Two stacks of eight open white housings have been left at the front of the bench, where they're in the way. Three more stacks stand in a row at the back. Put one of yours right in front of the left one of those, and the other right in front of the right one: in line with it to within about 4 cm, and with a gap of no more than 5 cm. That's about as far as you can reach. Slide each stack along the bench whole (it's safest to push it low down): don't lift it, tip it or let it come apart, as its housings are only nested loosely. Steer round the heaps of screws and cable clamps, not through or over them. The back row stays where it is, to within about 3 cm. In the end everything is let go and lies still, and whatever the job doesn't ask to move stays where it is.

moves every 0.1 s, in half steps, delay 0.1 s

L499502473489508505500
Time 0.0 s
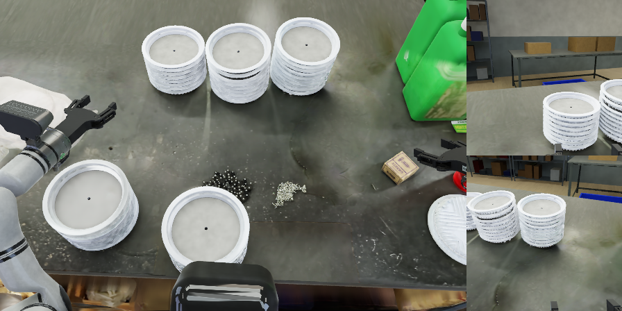C558 R603657354473558577593497536062e607646259 L421660386530527591595499469062e411671276

L499502449477516508500
L490496439474520513500
L490498439473522515500
L490498439474520517500
L492496438475520517500
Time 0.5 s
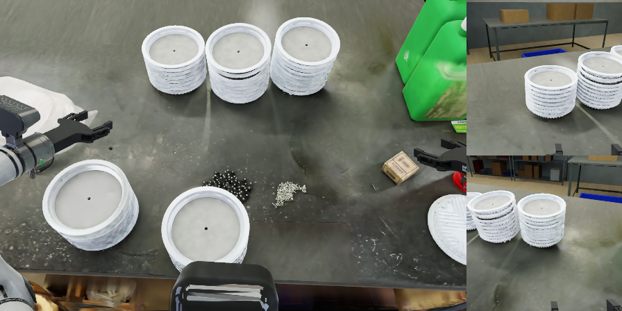C558 R603657354473558577593497536062e607646259 L421661371541550576588499453062e398661278

L492498438475520517500
L492498438476520519500
L494498439476522521500
L494498439476522519500
L493496444480518518500
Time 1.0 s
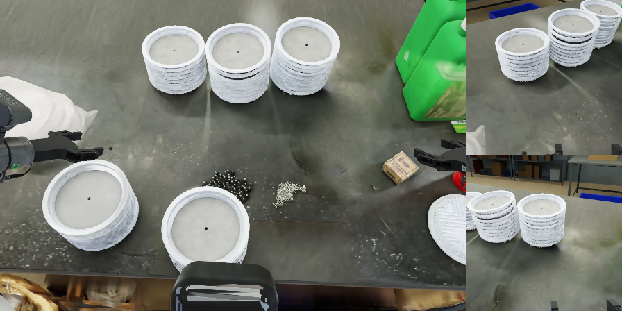C558 R603657354473558577593497536062e607646259 L420661354544573552577499437062e388646281

L496496452484516517500e469446492
L496498462487514514500e471450485
L492496479494506508500
L493498483496504507500
L496502478494506508500
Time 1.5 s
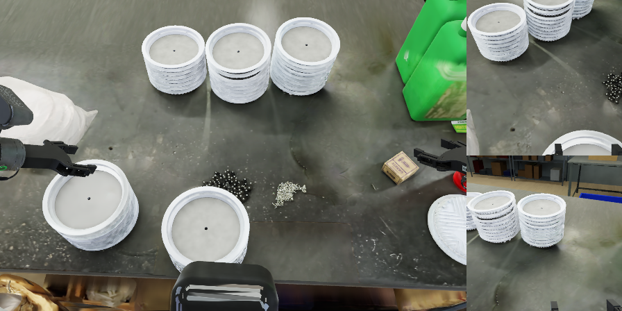C558 R603657354473558577593497536062e607646259 L419661346541581542572500430062e383636280

L499500480494506508500e481466484
L500500484493506506500e480464480
L494498485495504505500
L496498486495504505500
L498500484495506505500
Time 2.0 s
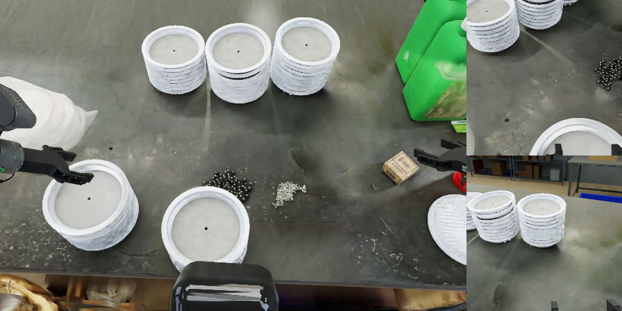C558 R603657354473558577593497536062e607646259 L419661342539585536568500427062e380631278

L499500490497504505500e490474486
L499500496e490480484
L496498499
hold
hold
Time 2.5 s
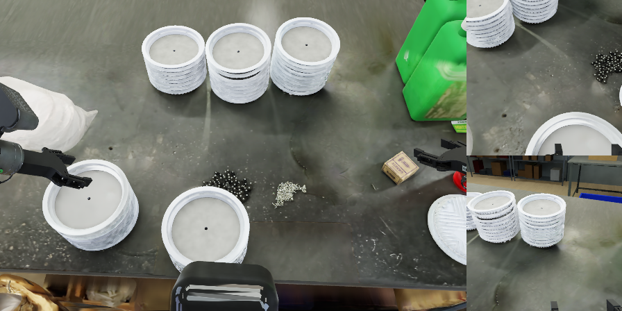C558 R603657354473558577593497536062e607646259 L419661341538586534567500426062e379628275

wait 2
L487504473498492501500
L474508447498486501500
L466514433497484503500
L466516433497482503500e481500418
L466514433497482503500e483494413
L463512431495482503500
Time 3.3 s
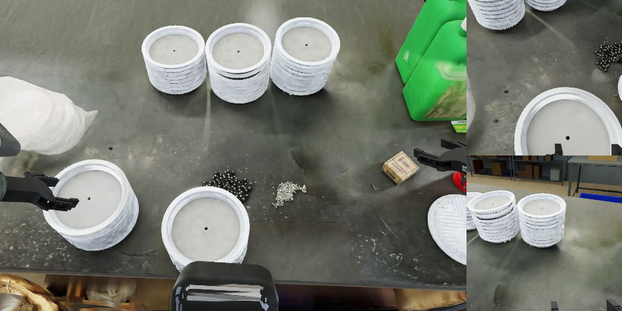C558 R603657354473558577593497536062e607646259 L412663326531587538577500436062e376630261

L466516433495482503500
L468522432496482501500
L470524433496482501500e508508413
L474538439496484499500e514512413
L474548447496486501500
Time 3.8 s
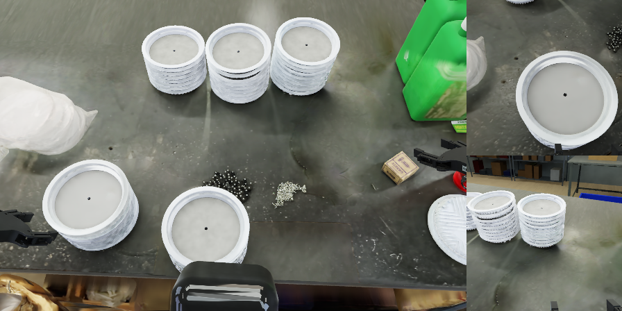C558 R603657354473558577593497536062e607646259 L404668310524589540585501448062e377633242

L477554452496484501500
L486562471498490501500
L494570487499494498500
L498572494e533550469
L502572501e531546477
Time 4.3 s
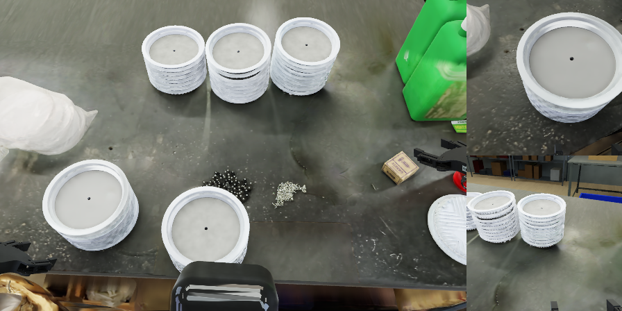C558 R603657354473558577593497536062e607646259 L401684304520589540589500454062e383644231

L504572509
L506566513
L504542509
L506530513
L507530517
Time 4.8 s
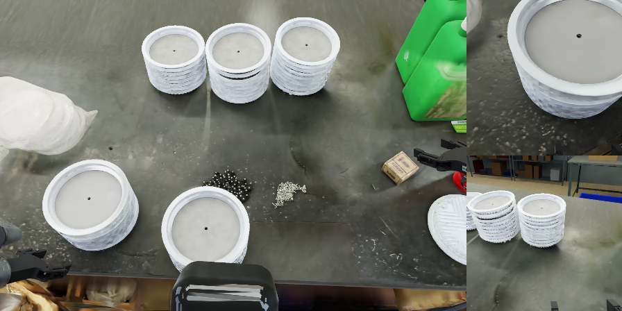C558 R603657354473558577593497536062e607646259 L402699306520589540589500455062e389653229

L508530516
L506524513
L505520511
L504516509
L504514507
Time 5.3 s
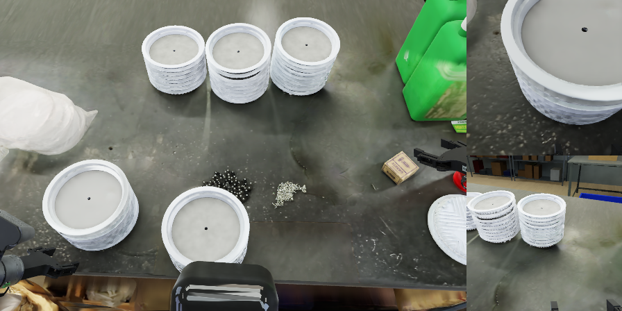C558 R603657354473558577593497536062e607646259 L403704309520589540589500455062e392657230

L502514508
L502514508
L504512507
L503508505
L501504502
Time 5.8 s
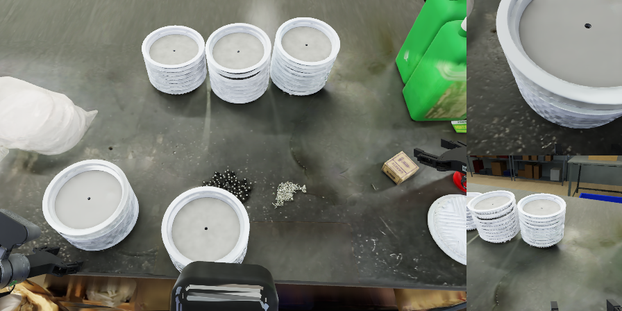C558 R603657354473558577593497536062e607646259 L404707310520589540589500455062e392658231

hold
hold
hold
L503502518
L505504536
L510500537
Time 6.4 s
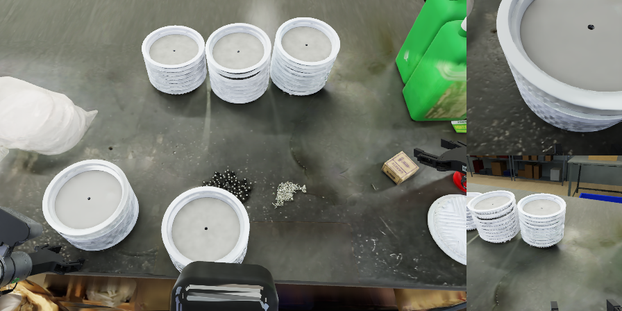C558 R603657354473558577593497536062e607646259 L405707313521589540589499455062e392659233

L507500527
L508500523
L508500523
L515496533
L519496542
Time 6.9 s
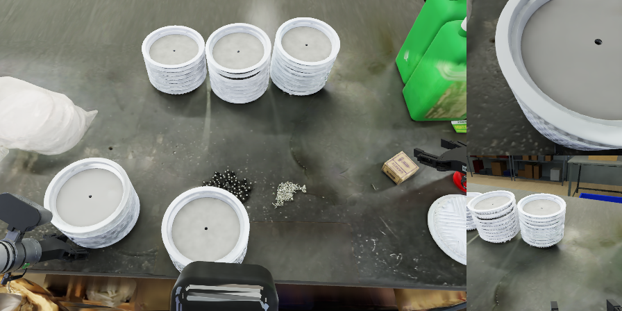C558 R603657354473558577593497536062e607646259 L407708319520590539589499455062e391660242

L527496557
L532496568
L536494573
L536492573
L526492551502504499500
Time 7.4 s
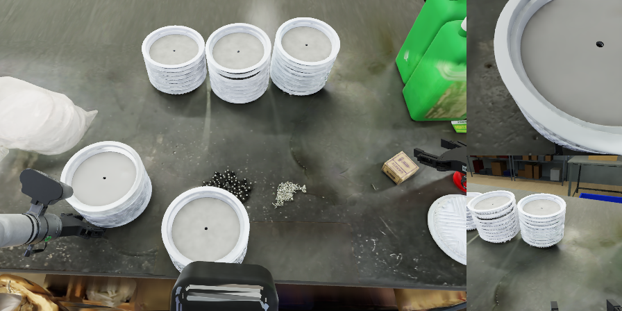C558 R603657354473558577593497536062e607646259 L415708335520590539589499455062e390661257

L528494551
L532498560
L528494551
L528492553
L532496560
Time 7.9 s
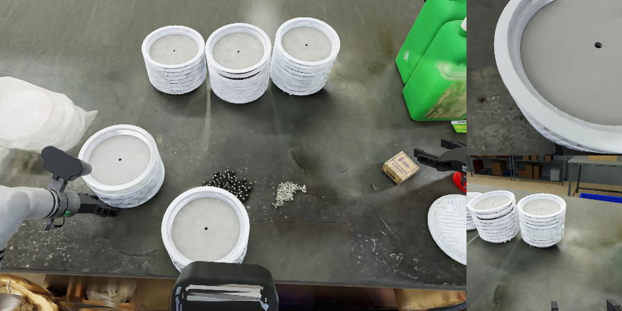C558 R603657354473558577593497536062e607646259 L420708345521590538589499454062e392660269

L528494551
L528492553
L532496560
L528494551
L531490554
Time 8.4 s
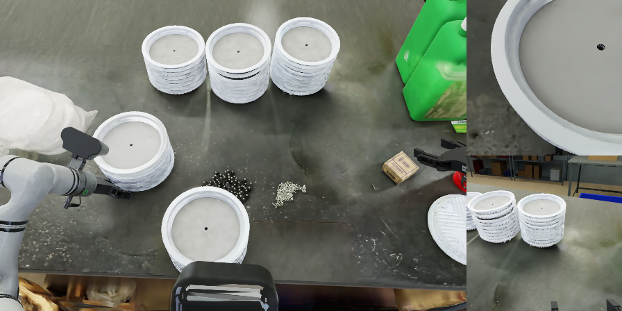C558 R603657354473558577593497536062e607646259 L426708358521590539589499454062e397658281

L532496560
L530494550
L532492551
L534498559
L529494548
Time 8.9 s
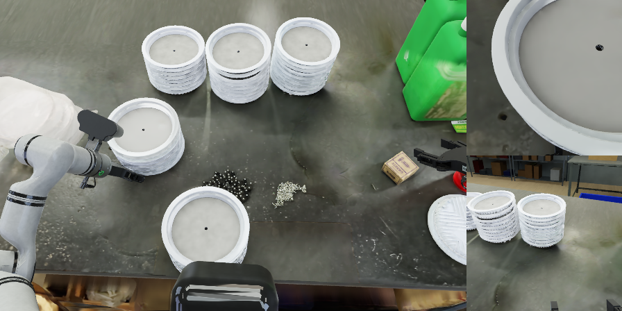C558 R603657354473558577593497536062e607646259 L433708371520590538589499455062e403655292

L530490550
L527496549
L530494550
L521492532
L519494524
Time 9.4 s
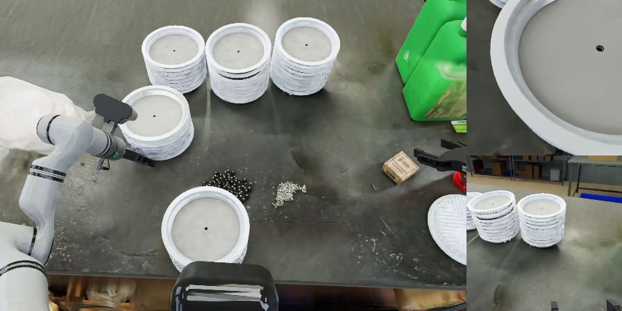C558 R603657354473558577593497536062e607646259 L438708380521590539589499454062e409651300

L517496525
L517494526
L515494525
L514494521
L513494519
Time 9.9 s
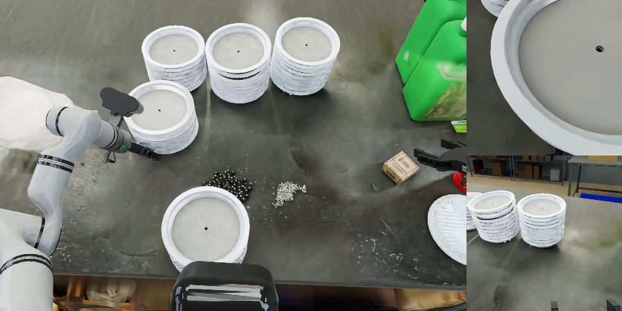C558 R603657354473558577593497536062e607646259 L440708384521590539589499454062e412649303

L513496517
L513496517
L510496516
L509494510
L506494507
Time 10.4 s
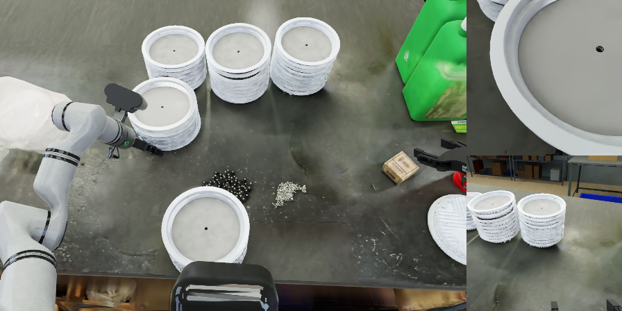C558 R603657354473558577593497536062e607646259 L441708387521590539589499454062e414647305

L505494505
L505494505
L505494505
L505494505
L505496503
L502498501
hold
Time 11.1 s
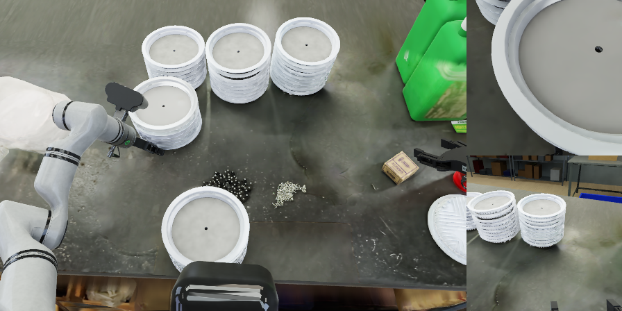C558 R603657354473558577593497536062e607647257 L442708388521590539589500454062e413648303

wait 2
R497512480496502499500 L491488475500504500500
R496524460491504498500 L480474449500508500500
R495532450489504499500 L467470436498508501500
R496532447489504499500 L465480431497514503500
R493534444489504499500 L475484428499522502500
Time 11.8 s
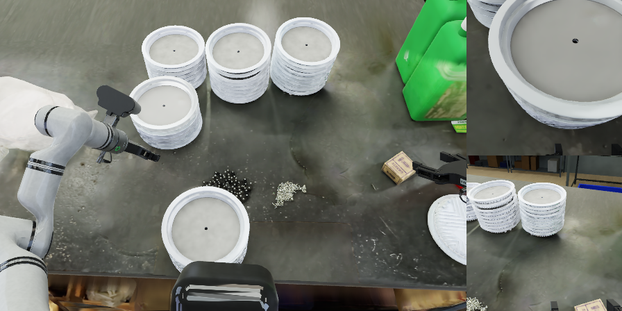C558 R602662346476563574594497533062e607649253 L440701377525589538584500446062e407649299

R496530452489504499500 L479490437498520501500
R494532448487504499500 L482494441496520501500
R495536441487504497500 L486494440497526503500
R496530453491504498500 L490498455499520502500
R496528453492504500500 L491500459498520501500
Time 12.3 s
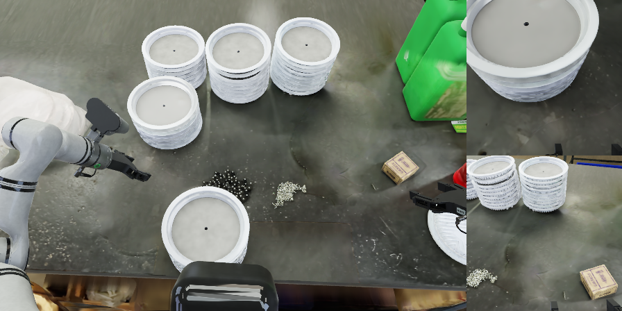C558 R600670332480571568595499530062e605651244 L438698362533589531569500427062e399651292

R493532444487506499500 L496500453498526501500
R494530452489504499500 L492502463498518501500
R494528454491504498500 L495502464498520501500
R493534444489504497500 L497502455499528502500
R496528452489504499500 L497502464497520503500
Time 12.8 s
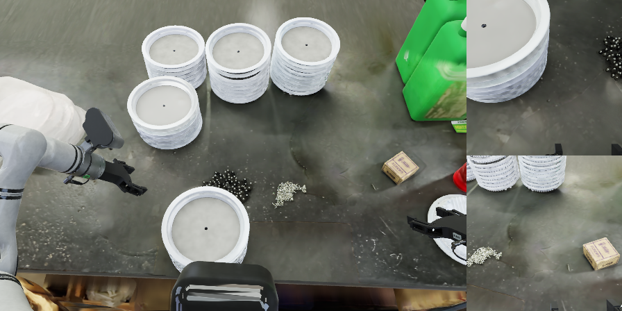C558 R599678319484577561596499526062e602654236 L439698353539589523551500414062e396650289

R496528452489504499500 L497502464496520501500
R493534444489504497500 L499502457498526501500
R494530452491504498500 L497504464498518501500
R496528453490506501500e484498457 L499504463499520502500
R493532444487506499500e482494449 L501504456499528502500
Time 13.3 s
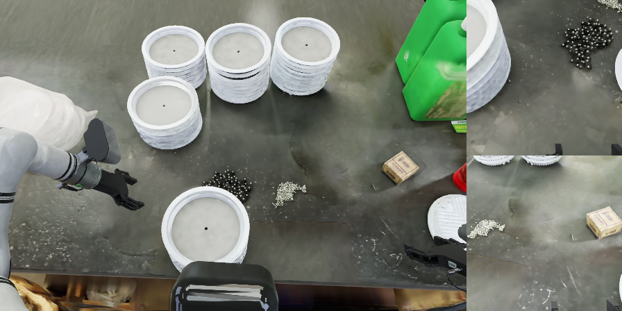C558 R597684308487582556597500523062e598655228 L440698345543589516534501406062e394650287

R496526453491504498500 L500506463498520501500
R494530454491504498500 L502510462496520501500
R492538446489504497500 L508512452497528503500
R494530454489504499500 L508510461496522501500
R495540464492504500500 L515516461498522501500
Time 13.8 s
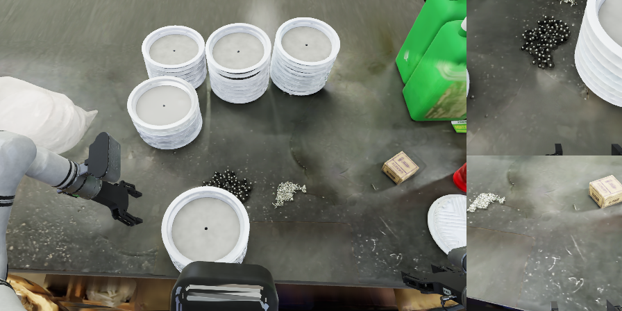C558 R596693295490587548598500520062e592657218 L443699335545589506510501401062e394651286

R495550466494502500500e462512467 L519522456498524501500
R494544470494504500500e465510470 L520520459496520501500
R500534484 L519520470498514501500
R499528496 L518520475499512502500
R499526498 L515520479499510502500
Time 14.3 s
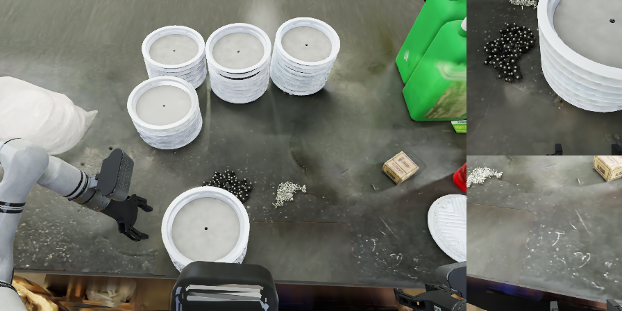C558 R595702290492589545598500519062e586659214 L448703328545589499496501400062e395653285

R499520498 L512518484498508501500
R499516498 L509514487498506501500
R500514500 L505514488499504502500e498498499
R500514500 L505512488499504502500e495498497
R500514500 L503510489499504502500
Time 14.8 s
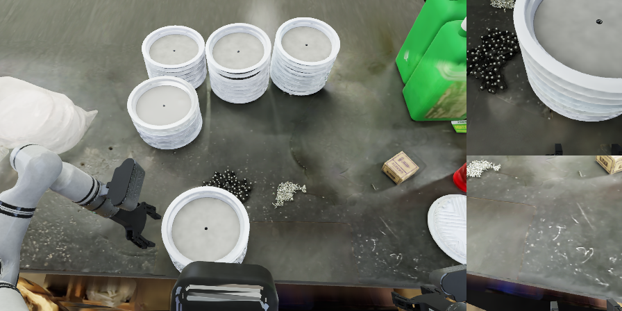C558 R595707290492589545598500518062e583662214 L452706325545589496489501401062e396655285

R499512498 L503510489499504502500
R499510498498500501500 L504510491498504501500
R500506500 L498508494
L495506497
L495504497
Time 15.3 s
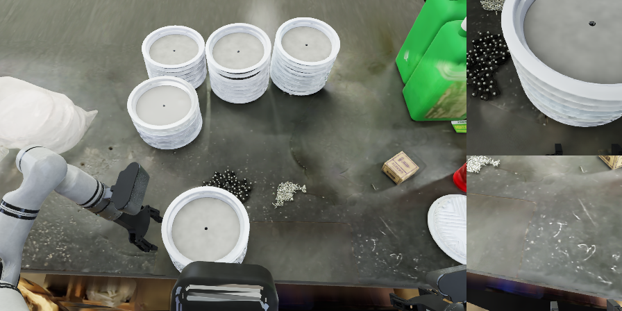C558 R595708290492589545598500519062e582662214 L453707324545589495487501401062e396655285

L495504497
L495504497
L495504497
L495504497
L498502499
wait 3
L520502499
L541502498500502500500
L543498499
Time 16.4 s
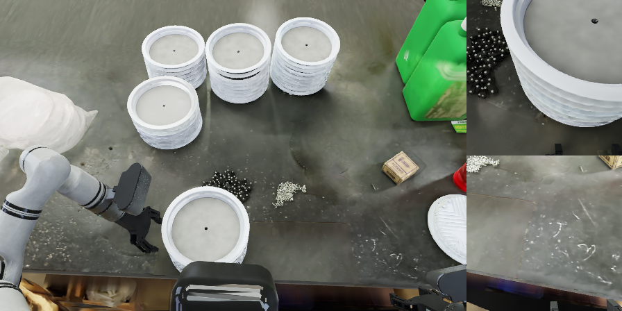C558 R595708290492589545598500518062e582662214 L457708323544589493487499401062e398656286

L533496500
L524498498
L522498498
L532498496502498499500
L548496494
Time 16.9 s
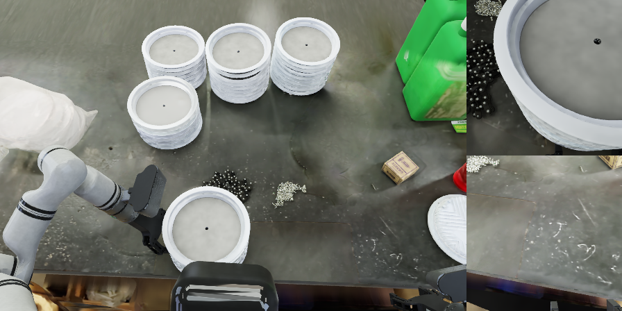C558 R595708290492589545598500518062e582662214 L462708322543590494488499401062e401657288

L565496489501496498500
L576496488501494498500
L582494489501496496500
L582494489501496496500
L560494492
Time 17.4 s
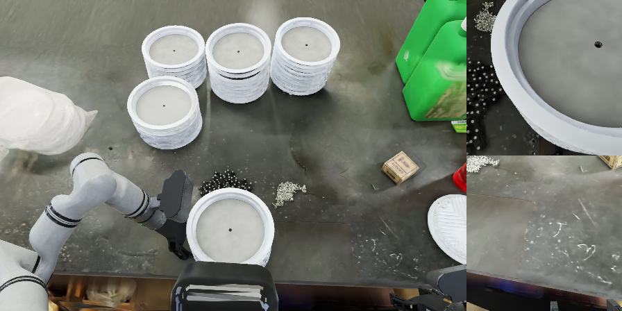C558 R595708290492589545598500518062e582662214 L480708319544590496494499400062e410661291

L563494494503498495500
L569496494501494498500
L563494494
L564492493503500495500
L571496494501496496500
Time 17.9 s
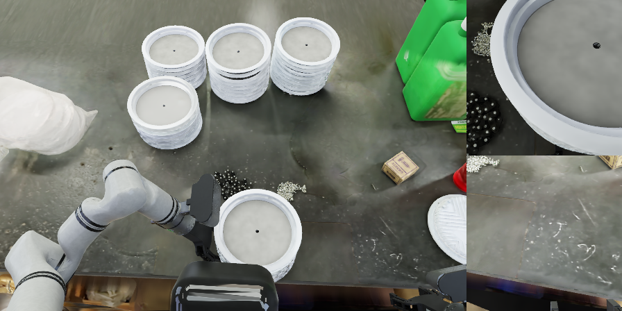C558 R595708290492589545598500518062e582662214 L491708318544590498498499400062e418662295

L561494494
L563492496501498496500
L569496496501496498500
L561494496
L563492496501498496500
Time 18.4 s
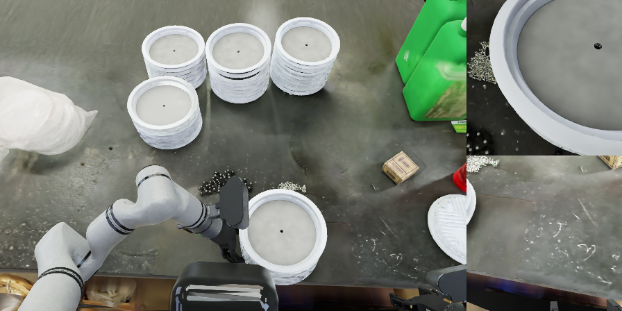C558 R595708290492589545598500518062e582662214 L506708317546589500501500400062e428663298

L570496498501496496500e534484520
L561494496e522480521
L560492499501500496500
L566496501499496498500
L560494499
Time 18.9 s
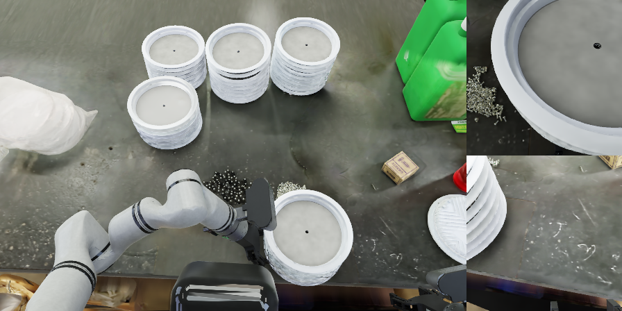C558 R595708290492589545598500518062e582662214 L520709317546589502506499400062e437659301

L564492498502500493500e527476518
L570496498e533468522
L558492499
L562490500500498494500
L570494500500498494500
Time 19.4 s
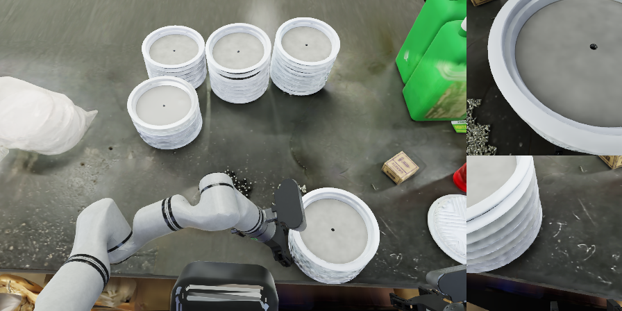C558 R595708290492589545598500518062e582662214 L535709317548588503507499400062e447654305

L562492500500500494500e531466517
L564490500500500494500e532458519
L568492507
L557492504503500495500
L559490497500500494500
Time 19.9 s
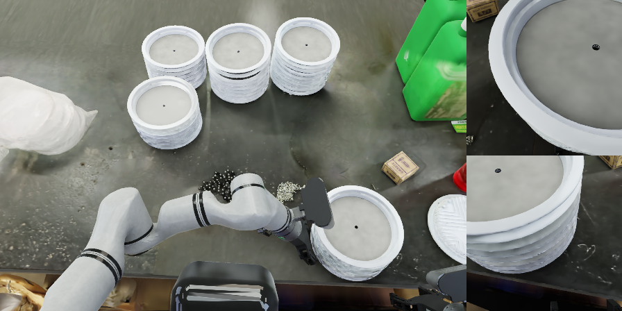C558 R595708290492589545598500518062e582662214 L549709318550587504508500400062e456648306

L560494499e538466502
L561492496500500494500e538460504
L539488498502502493500
L532490502
L532494502
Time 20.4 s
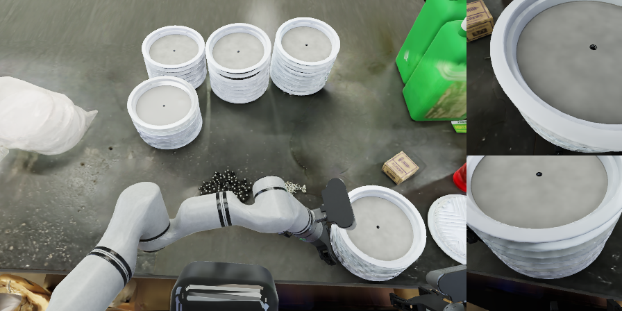C558 R595708290492589545598500518062e582662214 L559709319551586505509500400062e464642306

L535494499e523474500
L530494496e515472502
L525490500499500496500
L523490500
L524492498
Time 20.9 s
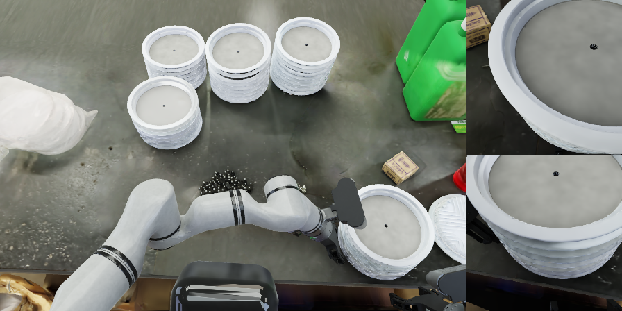C558 R595708290492589545598500518062e582662214 L564709319552586505509500400062e468638305

L524492498
L522492496500500494500e509480502
L515492496e502482506
L510488499
L508490500
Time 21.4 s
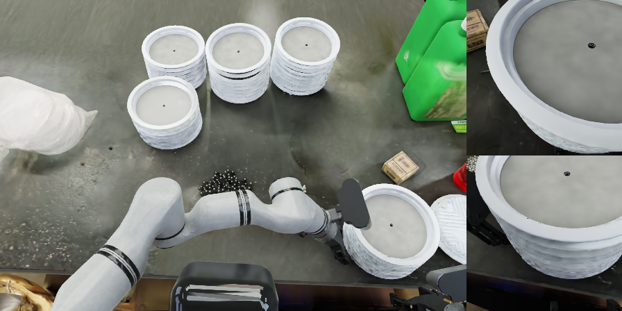C558 R595708290492589545598500518062e582662214 L566709319553585505509500400062e470636305

L508492498
L508492498
L508492498
L506494498
L504496499
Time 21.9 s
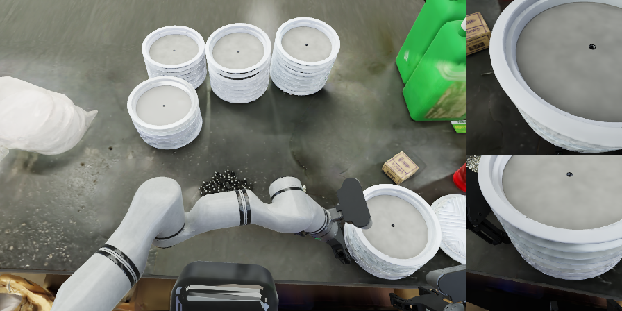C558 R595708290492589545598500518062e582662214 L567709319553584505509500400062e470636305

L502496499
hold
hold
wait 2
R497500521 L470496497
R493502543500502500500 L441490495
